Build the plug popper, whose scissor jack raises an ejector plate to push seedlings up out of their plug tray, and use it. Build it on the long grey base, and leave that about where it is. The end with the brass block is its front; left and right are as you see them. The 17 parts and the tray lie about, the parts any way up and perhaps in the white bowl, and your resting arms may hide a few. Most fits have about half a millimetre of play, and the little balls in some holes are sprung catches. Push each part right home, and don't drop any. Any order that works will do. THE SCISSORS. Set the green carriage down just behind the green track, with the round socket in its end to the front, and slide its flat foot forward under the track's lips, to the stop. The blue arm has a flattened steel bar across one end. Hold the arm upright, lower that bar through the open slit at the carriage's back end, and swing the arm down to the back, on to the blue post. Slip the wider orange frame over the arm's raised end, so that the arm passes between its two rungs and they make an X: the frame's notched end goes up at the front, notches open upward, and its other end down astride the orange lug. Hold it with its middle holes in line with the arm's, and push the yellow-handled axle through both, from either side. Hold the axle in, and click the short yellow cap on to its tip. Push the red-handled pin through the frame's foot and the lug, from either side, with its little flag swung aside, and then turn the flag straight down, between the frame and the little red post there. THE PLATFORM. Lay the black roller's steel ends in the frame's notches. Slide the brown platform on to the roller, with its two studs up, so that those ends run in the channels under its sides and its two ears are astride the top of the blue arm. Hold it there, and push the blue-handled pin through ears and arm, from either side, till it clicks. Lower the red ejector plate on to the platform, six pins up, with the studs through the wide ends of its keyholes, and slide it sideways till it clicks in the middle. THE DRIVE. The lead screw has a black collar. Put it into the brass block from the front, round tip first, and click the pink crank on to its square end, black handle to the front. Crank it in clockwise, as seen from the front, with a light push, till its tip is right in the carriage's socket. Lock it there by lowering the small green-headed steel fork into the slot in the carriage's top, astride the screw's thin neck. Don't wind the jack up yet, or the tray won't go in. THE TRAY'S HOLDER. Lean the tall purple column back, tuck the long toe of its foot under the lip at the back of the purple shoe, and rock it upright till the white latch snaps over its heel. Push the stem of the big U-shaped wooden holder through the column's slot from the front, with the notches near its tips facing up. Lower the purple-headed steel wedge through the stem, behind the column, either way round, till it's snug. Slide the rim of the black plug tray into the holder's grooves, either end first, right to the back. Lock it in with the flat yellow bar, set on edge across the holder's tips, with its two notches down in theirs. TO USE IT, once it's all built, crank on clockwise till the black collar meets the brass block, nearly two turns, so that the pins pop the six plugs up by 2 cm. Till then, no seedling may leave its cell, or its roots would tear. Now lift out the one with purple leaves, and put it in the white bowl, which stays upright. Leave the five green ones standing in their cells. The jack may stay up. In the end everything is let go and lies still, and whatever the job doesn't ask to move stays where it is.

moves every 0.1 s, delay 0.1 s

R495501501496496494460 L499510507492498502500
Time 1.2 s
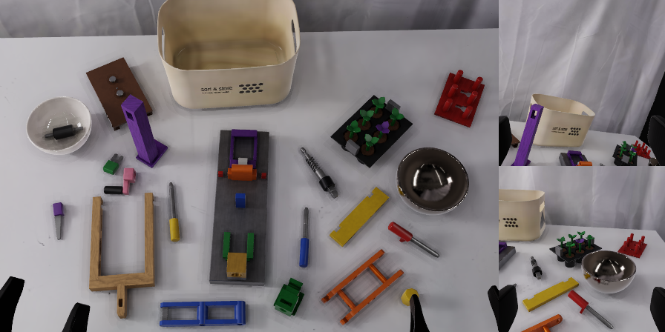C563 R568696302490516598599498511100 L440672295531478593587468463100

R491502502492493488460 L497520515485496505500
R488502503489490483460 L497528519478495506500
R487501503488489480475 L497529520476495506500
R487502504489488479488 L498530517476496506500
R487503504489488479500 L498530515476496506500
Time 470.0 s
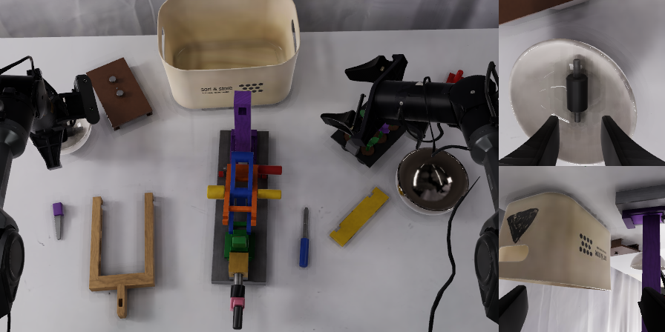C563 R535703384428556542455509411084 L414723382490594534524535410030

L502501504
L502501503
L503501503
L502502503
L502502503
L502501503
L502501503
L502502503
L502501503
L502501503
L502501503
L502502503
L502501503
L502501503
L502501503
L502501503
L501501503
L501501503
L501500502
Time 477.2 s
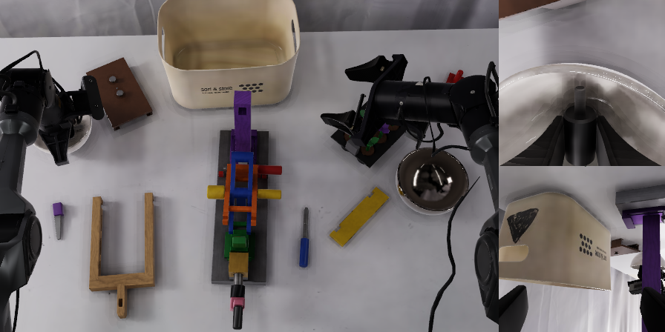C563 R535703384428556542455509411084 L413738388494597525526525407021

L500501498499500500480
L500500498499500500480
L500500499
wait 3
L501486495503500501490
L502472490506500501490
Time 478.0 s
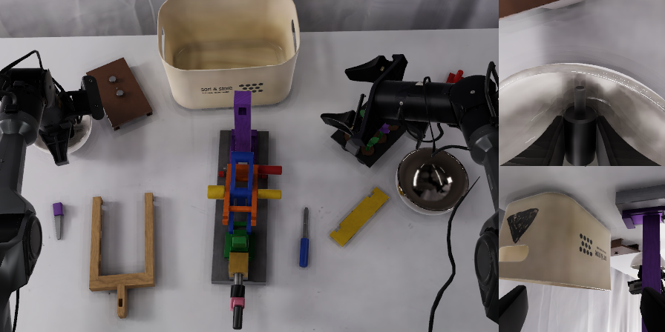C563 R535703384428556542455509411084 L413738388494597524526525407021

L502471491506500501490
L507465492509500502490
L511464489510500503490
L512466486509500503490
R501501489499501499500 L523471486507501503490
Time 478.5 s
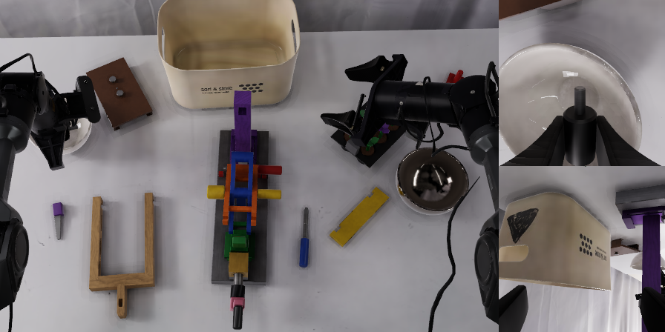C563 R535703384428556542455509411084 L415727382492595530526531408021

R501503477 L531477484505502502490
R501503469498501499500 L537482482503502502490
R501501467 L539484480502502502490
R502499468499501499500 L538485480503502502490
R503500468 L538485480503502502490
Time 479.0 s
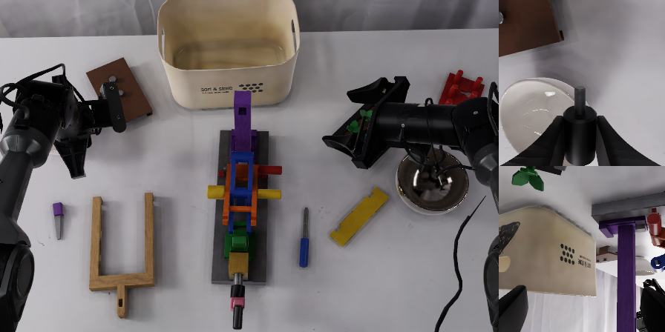C563 R535706374430558541454507411084 L428719375491594533522534409021

R503500468499501499500 L538486480504502502490
R504501468 L538486480504503502490
R504501468499501499500 L538486480504503501490
R504501468499502499500 L538487480504504501490
R504501468 L539488479505504501490
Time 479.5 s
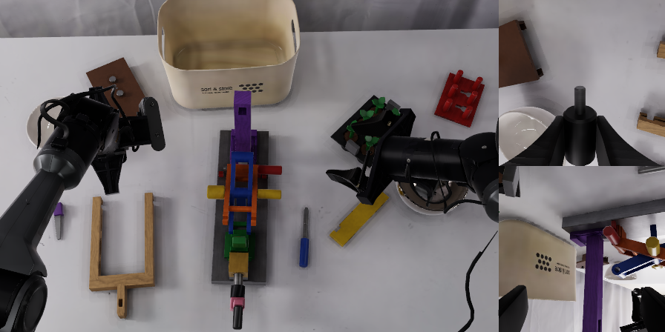C563 R536707359431561539454505411084 L444714366490593535517537409021

R504501468499501499500 L539490479505504501490
R503500479 L539491479505504501490
R502498491 L539491480505505500490
R503498498 L539492479505505500490
R503499500 L540493479505505499490
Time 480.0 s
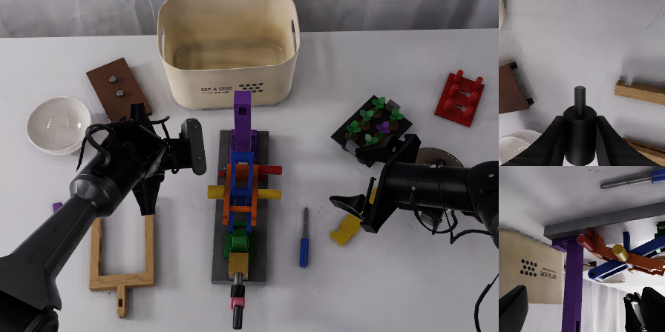C563 R537707350432562539453503412084 L460711358490592539511540409021

R503499500 L540494479505505499490
R502499500 L541495479506506499490
R502499500 L541496479506506499490
R502499500 L540496479506506499490
R502499500 L536496481505505498490
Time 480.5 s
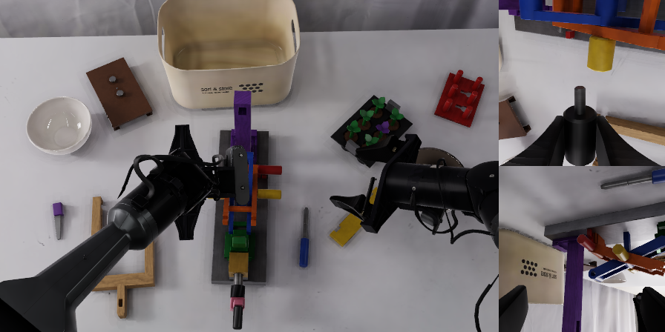C563 R537707350432562539453504412084 L476710349493590544503544410021

R502499500 L527496486504504498490
R502499500 L523497489504503498490
L520497491504503498490
L519497492504503498490
L517498493503503499490
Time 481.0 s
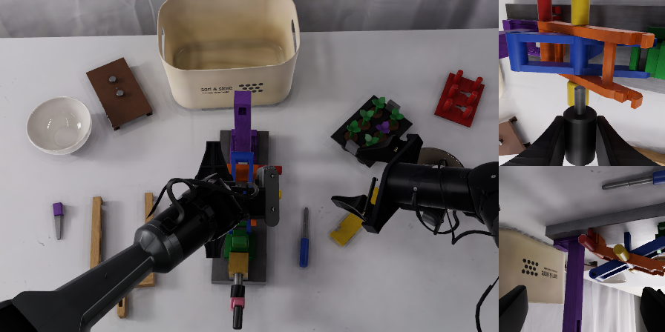C563 R538707350432562539453504412084 L486710344496588547500547412021

L514499494503502499490
L512499495503502499490
L511499496503501499490
L511500496502502499490
L511501496
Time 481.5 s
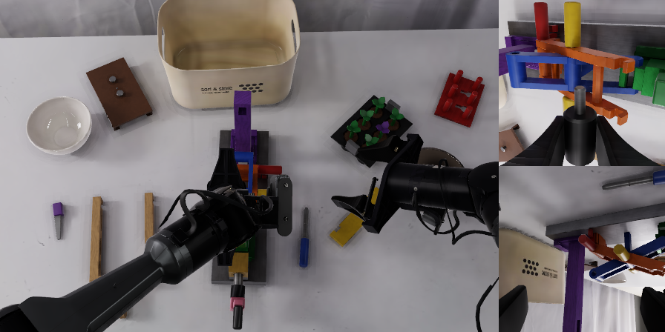C563 R538707350432562539453504412084 L491709341498587549498549413021

L510501497
L507500498
L506499500
L504498501
L504498501
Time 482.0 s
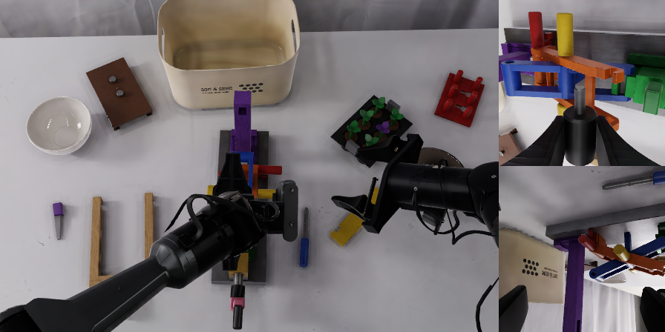C563 R538707350432562539453504412084 L493710340498588548498548412021

L504498501
L504498501
L504498501
L503498501
L503498501
L502499501
L502499501
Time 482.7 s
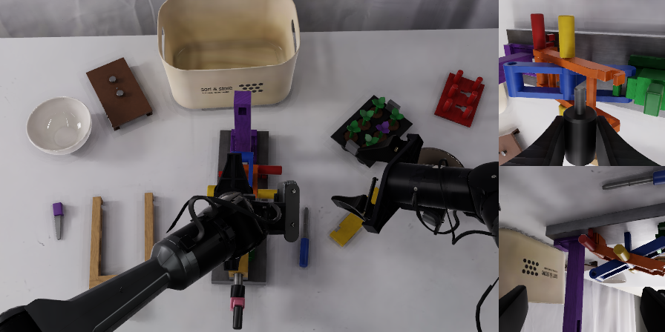C563 R538707350432562539453504412084 L493710340499587549497549413021

L502499501
L502499501
L502499501
L502499501
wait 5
L501505499
L502509499
L503511498501500501490
L501510497
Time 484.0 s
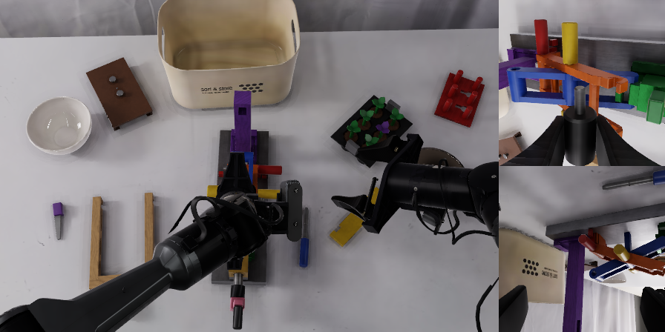C563 R538707350432562539453504412084 L495710341500586550498550414021

L499511497
L499511497
L499512497
L500513496
L499511496
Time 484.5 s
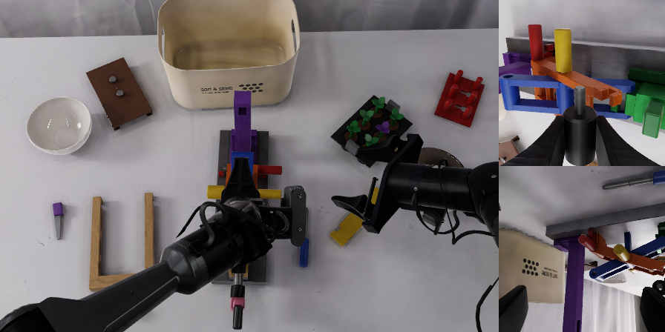C563 R538707350432562539453504412084 L496713340499586551497551414021

L498508497
L497505497
L497504498
L497504498
L497504498
L497504498
L497504498
L497504498
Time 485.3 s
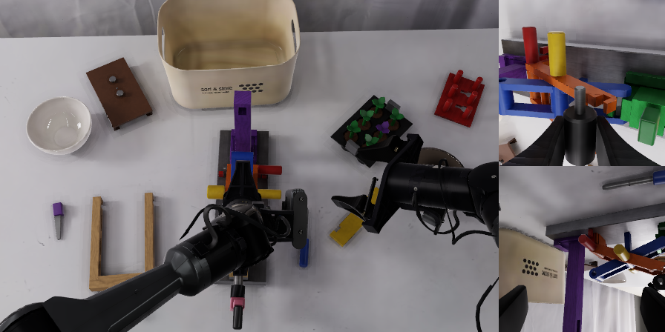C563 R538707350432562539453504412084 L496715340499586551497551414021

L497503498
L499501499
hold
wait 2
L499503499500501500507
L499505497
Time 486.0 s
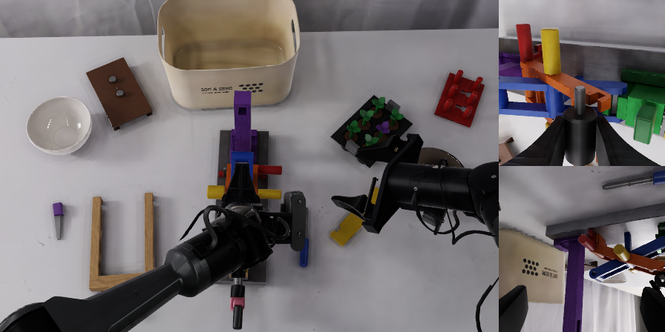C563 R538707350432562539453504412084 L496716339499586551497551414021

L499506497
L500506497
L500506497500500499500
L500507497
L500505498
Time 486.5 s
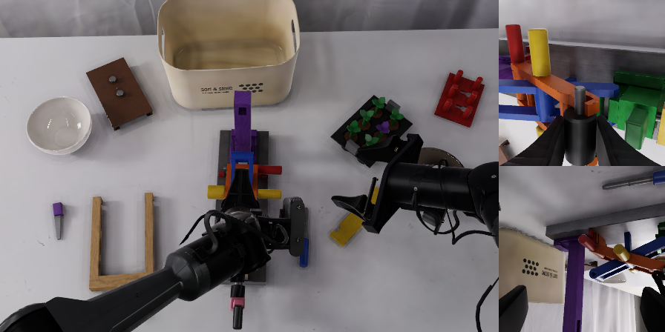C563 R538707350432562539453504412084 L495718338499586550496550414022

L500502499
hold
hold
L499500500499500500514
L499500500499500500507
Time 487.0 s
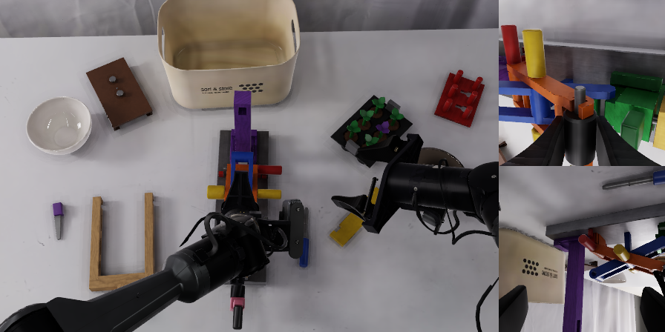C563 R538707350432562539453504412084 L495719338499586551497551414024

hold
hold
hold
hold
hold
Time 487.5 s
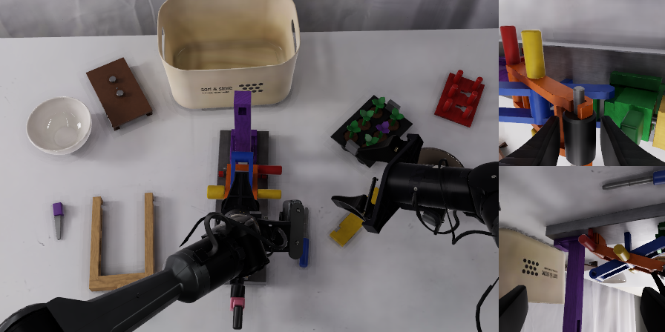C563 R538707350432562539453504412084 L495719338499586550496550414029

hold
hold
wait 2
L497482498501500501500
L495464495502501502500
L490466499503503504500
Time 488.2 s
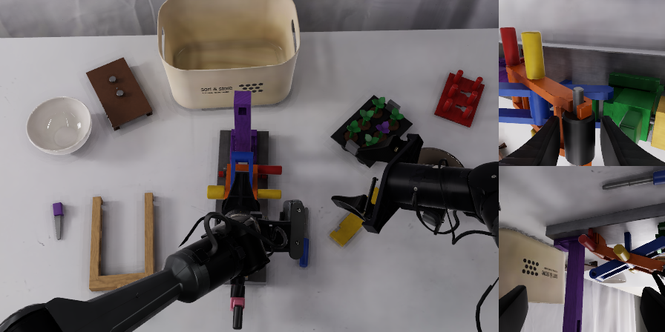C563 R538707350432562539453504412084 L495717338500586550496550414029

L488476503503504505500
L488489505503505506500
L489494506502505505500
L488494507503504505500
L488495507502503505500
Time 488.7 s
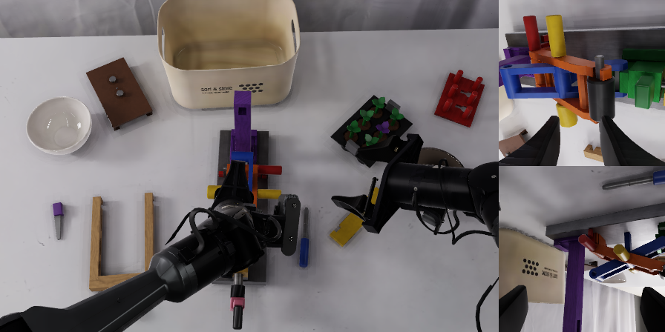C563 R538707350432562539453504412084 L492710338498585552488552415029

L489497506502503505500
L489497506502503505500
L490497504502502504500
L492498502502501503500
L494498501
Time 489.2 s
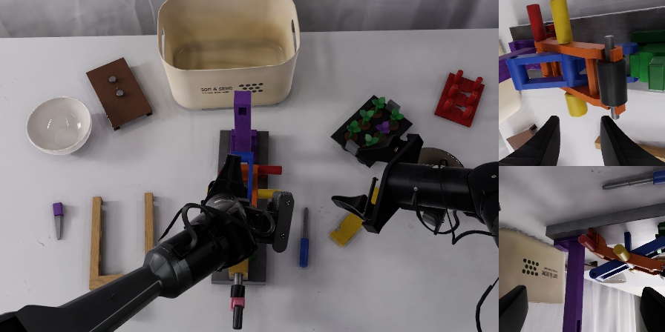C563 R538707350432562539453504412084 L489709340496584554483552417029

L495499501
L496499500
L496499500
L496499500
L497499500
L497499500
L497499501
L497499500
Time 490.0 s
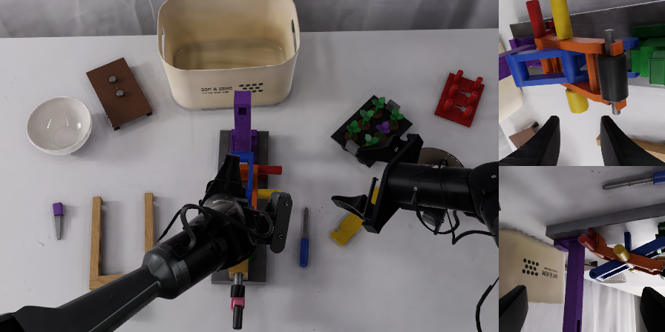C563 R538707350432562539453504412084 L489709340495584554482553417029

L498499500
L498499500
L498499500
L498500500
L498500500
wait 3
L487497509502504505540
L475495519504509511540
L478495518504509511540
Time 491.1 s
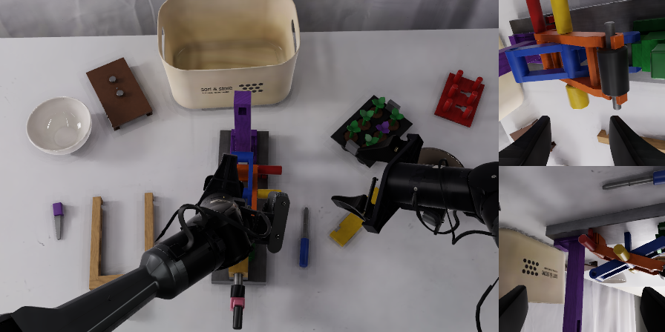C563 R538707350432562539453504412084 L486708341494583555479553418052

L477496522504511513532
L476497525504512514520
L482498520503510511507
L479501523503510513500
L477504526503511516500
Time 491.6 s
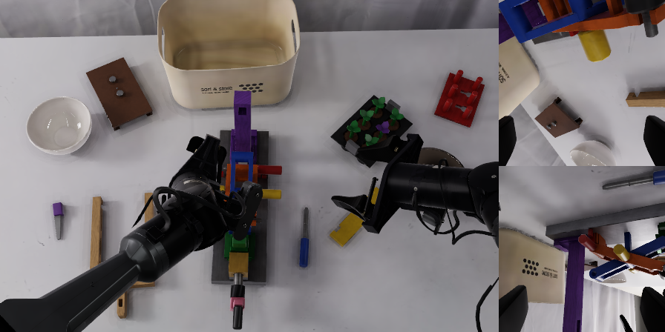C563 R538707350432562539453504412084 L476706350487579560460551424093

L482505522502509513500
L481509525501510515500
L480511529500510516500
L484510526500509513500
L484510529500509514500
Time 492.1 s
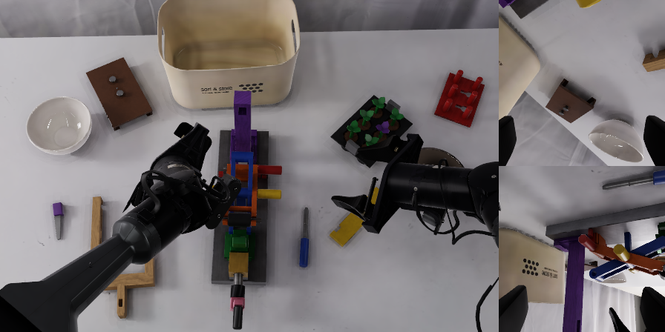C563 R538707350432562539453504412084 L466709359479575562443542430093

L484511533500510515500
L487510530500509513500
L486513532499510514500
L485515534499510515500
L487514532499509514500
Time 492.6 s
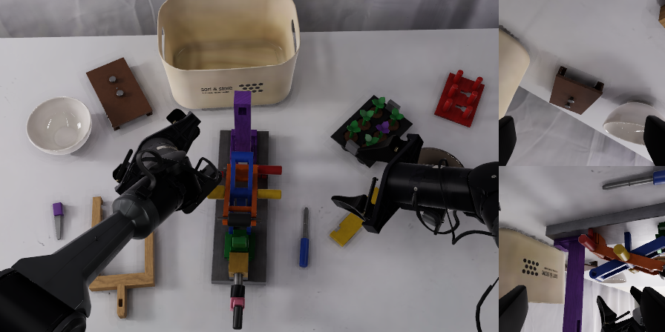C563 R538707350432562539453504412084 L458713369472572564429529436093

L486516533499510514500
L486516533498510514500
L487516533498509513500
L491512524499507510500
L494510520499506508500
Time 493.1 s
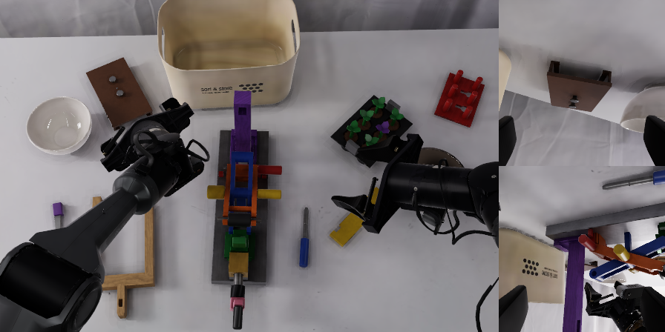C563 R538707350432562539453504412084 L451720381466568565419513443093

L496509518500506507500
L496508518500506507500
L495508516500505506500
L496506514499504505500
L497505512499504504500
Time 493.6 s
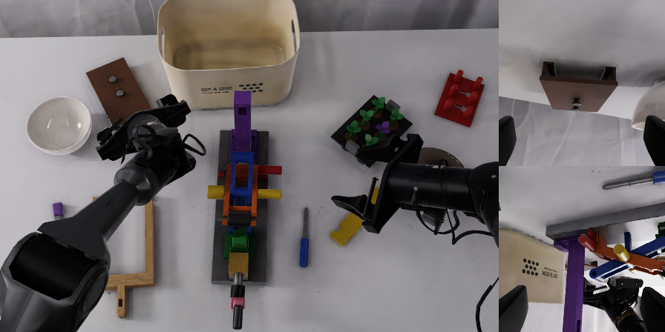C563 R538707350432562539453504412084 L449724387464566566415506448093

L498505511500504504500
L498505510500503503500
L498505511500503504500
L499504509500503503500
L500503507500503502500
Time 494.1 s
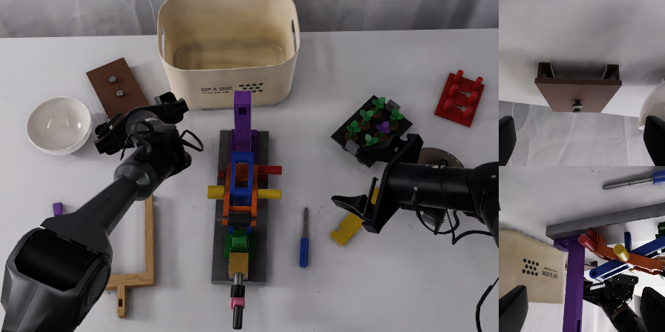C563 R538707350432562539453504412084 L447725390463565566414502450093

L501502505
L501501504
L501501503
L501501503
L501501503
L501501503
L501501503
L501501503
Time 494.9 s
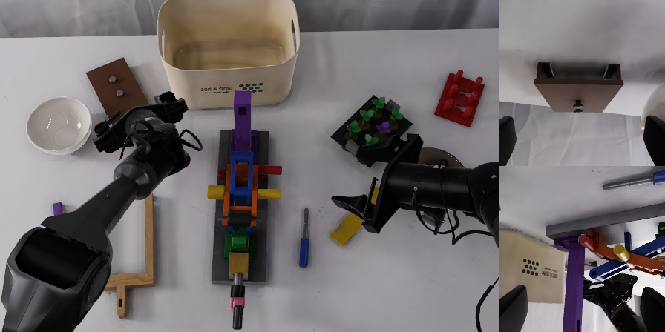C563 R538707350432562539453504412084 L447726391463565567413501451093

L501501503
hold
hold
hold
hold
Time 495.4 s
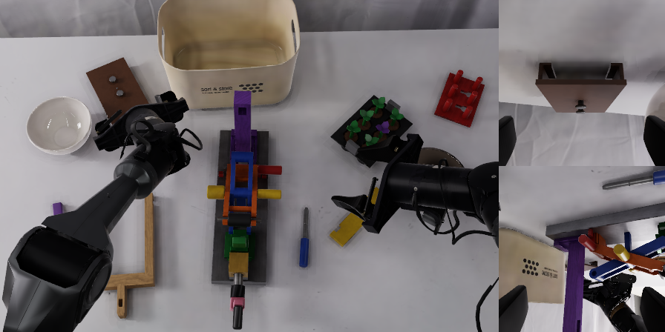C563 R538707350432562539453504412084 L447726391464565567412501452093

L497509507
L494517512
L492521514
L493518512
L495513510
L497510509
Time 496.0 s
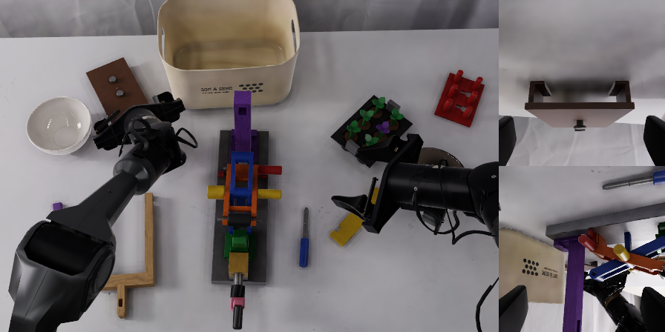C563 R538707350432562539453504412084 L444733396464565567412500452093

L498508508
L498507507
L498507505
L498506505
L498506505
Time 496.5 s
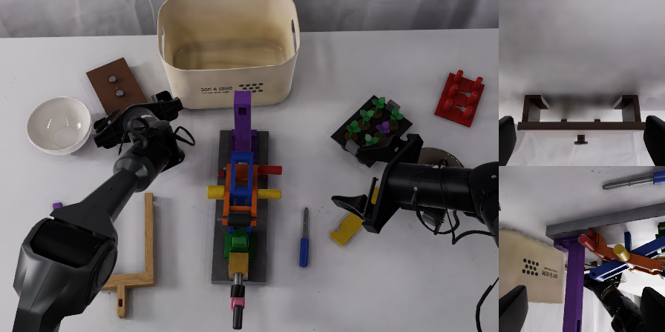C563 R538707350432562539453504412084 L443736398464565567412501452093

L498505504
L499502502
hold
hold
hold
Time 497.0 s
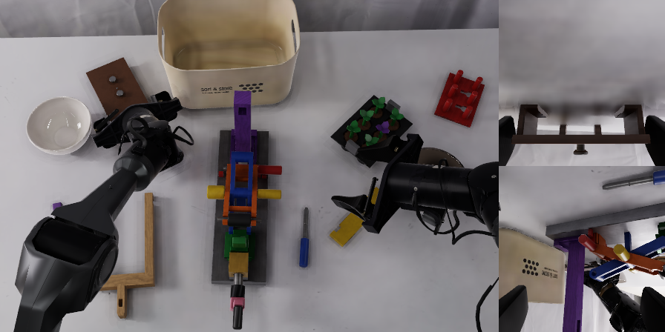C563 R538707350432562539453504412084 L443738399464565567412501452093

L500499501500500500460
L500499501500500500460
L500500500500500500460
L500500500500499500460
L500500500500499500460
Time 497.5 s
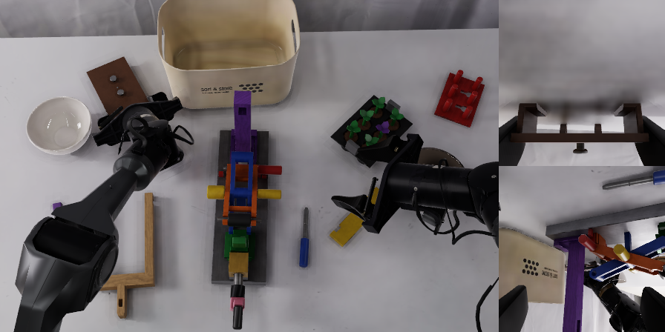C563 R538707350432562539453504412084 L443738400464565567412501452079

L500500499500499500460
hold
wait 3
L501486492
L502471485
L505461471499501501490
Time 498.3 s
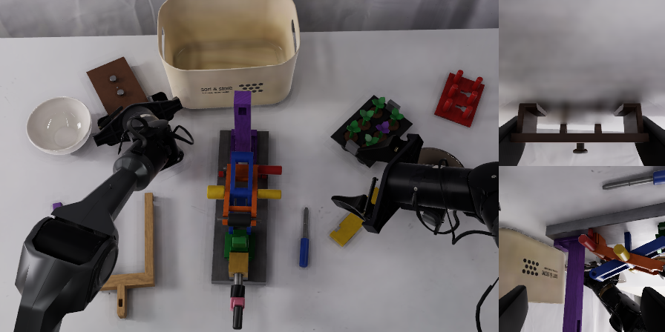C563 R538707350432562539453504412084 L443737399464565567412500452079

L508456462499502501490
L512464457498504501490
L513473456497505502490
L511480458497505502490
L511482459498506502490
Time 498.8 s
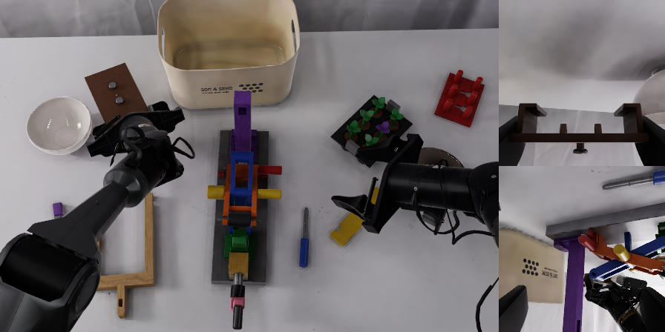C563 R538707350432562539453504412084 L447723384466567566410498456079

L511481459499506501490
L512481460500507501490
L515481461501508500490
L518482461501509500490
L520483462501509500490
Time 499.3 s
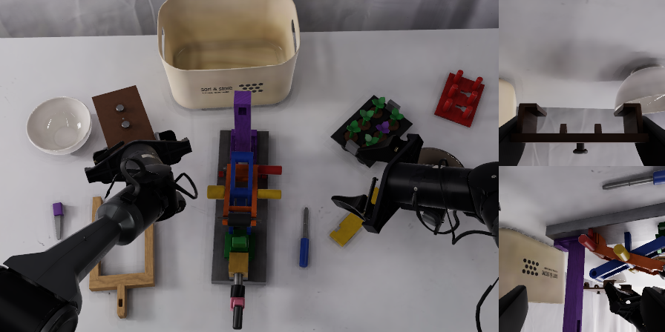C563 R538707350432562539453504412084 L451717368471568568407495465079

L523484463501510499490
L524485463502511499490
L524486464502511498490
L528488466502512498490
L531489467502513497490
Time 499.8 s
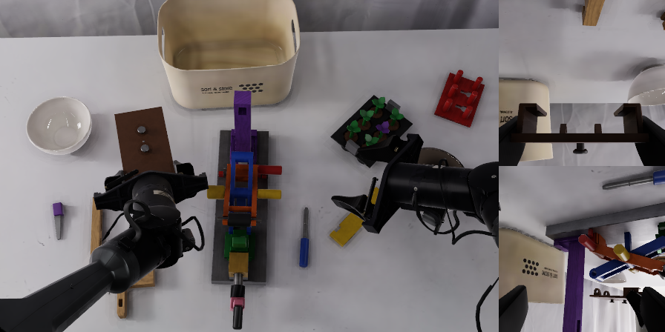C563 R538707350432562539453504412084 L461711353481567572402495478079

L532490468503513497490
L534491470503513497490
L536491472503513497490
L536492473502513497490
L538496482501510498490
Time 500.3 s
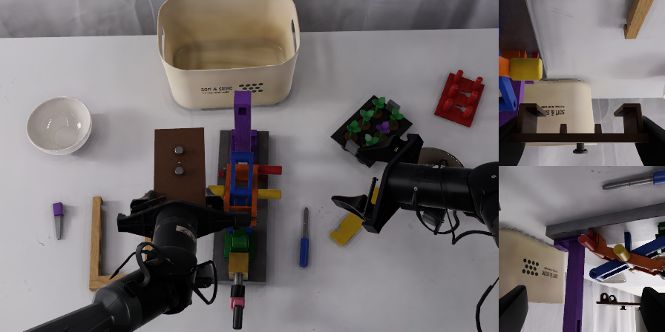C563 R538707350432562539453504412084 L475707341496565576400499496079

L536499491501506498490
L533501498501503499490
L522501501
L516501502
L514501502
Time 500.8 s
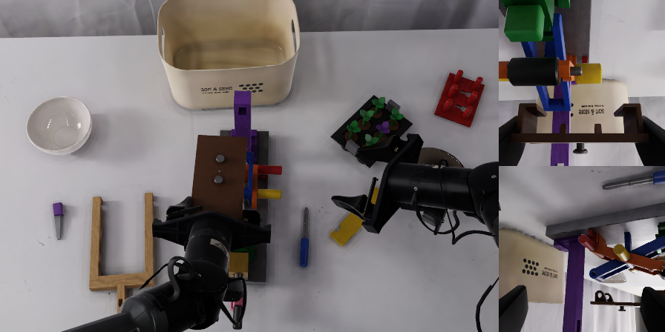C563 R538707350432562539453504412084 L488708339504564577400500505079

L514501502
L512501502
L510500501
L509500501
L508500501
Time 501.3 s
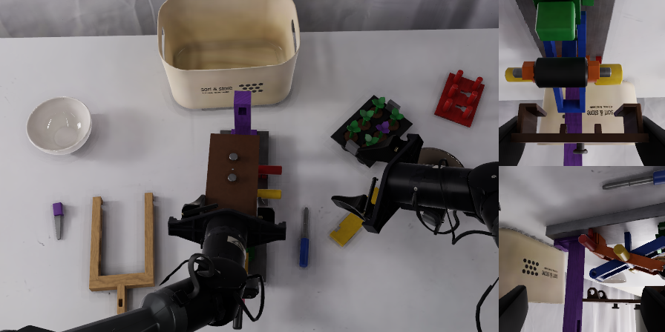C563 R538707350432562539453504412084 L493708340504564577400500504079

L508500501
L507500501
L504500500
L502499499
hold
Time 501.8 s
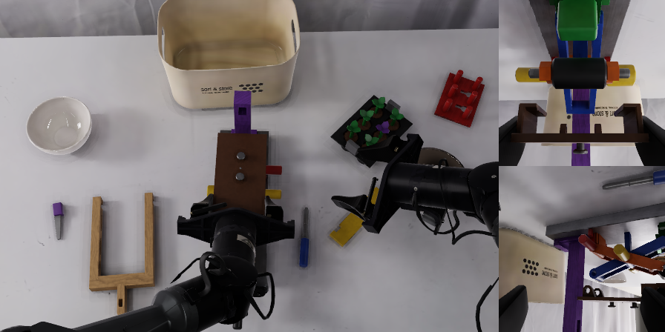C563 R538707350432562539453504412084 L496709341504564577400501504079

hold
L501504502
L501508505
L501511506501499501490
L501510507
L502505506
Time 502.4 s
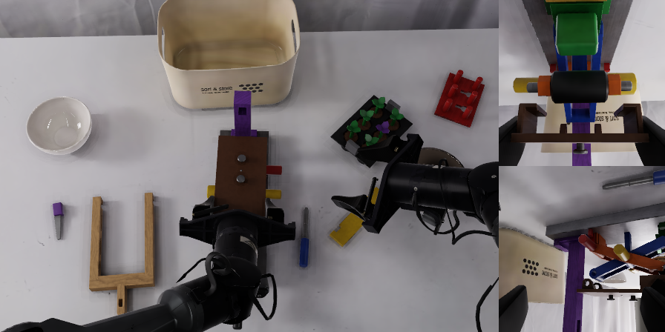C563 R538707350432562539453504412084 L496712341502565576400499504079

L501504505
L501505504
L501507503
L501508503
L500507502
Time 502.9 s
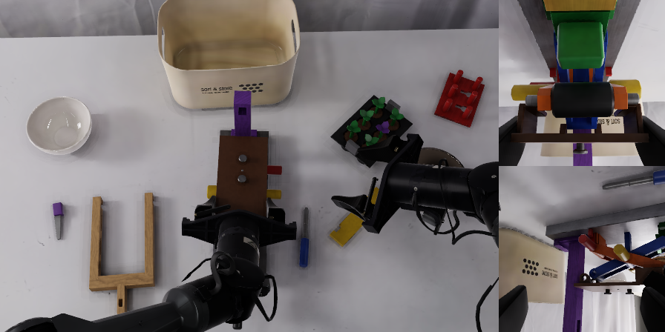C563 R538707350432562539453504412084 L496714342502564577400499503079

L499505501
L499504500
L499503500
L499503500
L499503500
L499503500
L499503500
L499503500
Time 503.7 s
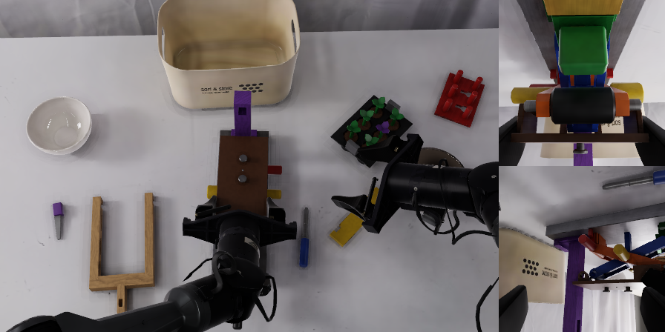C563 R538707350432562539453504412084 L497715343502563577400499503079

L499502500
hold
hold
hold
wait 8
L499503501499499500505
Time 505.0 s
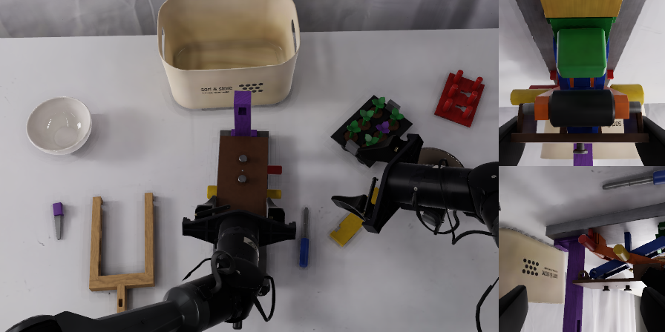C563 R538707350432562539453504412084 L496715343502563577400499504079

L499505502
L499504501
L500502500
hold
hold
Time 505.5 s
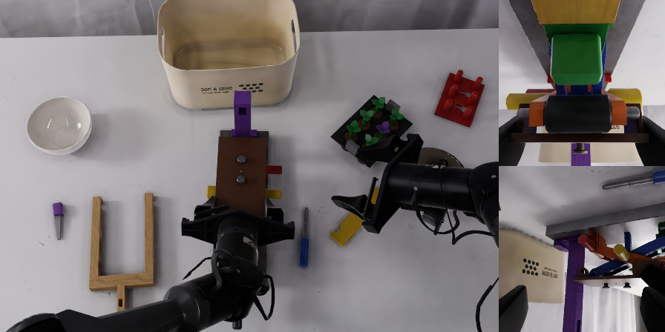C563 R538707350432562539453504412084 L496716343502564577400499503079

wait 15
L501500498500500499506
L500501496
L500501493
L499501492
L499501493
L499501494
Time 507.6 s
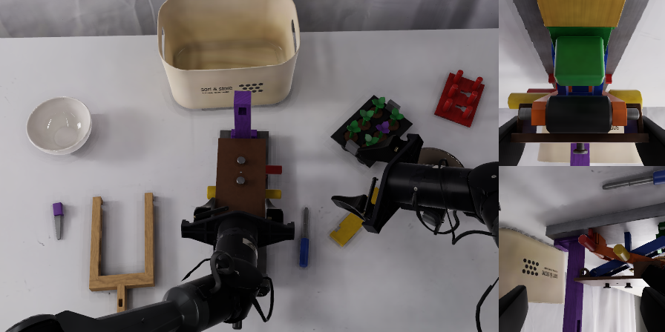C563 R538707350432562539453504412084 L496716343502564577400501502079

L499501496
L499501496
L499501496
L499501496
L499501496
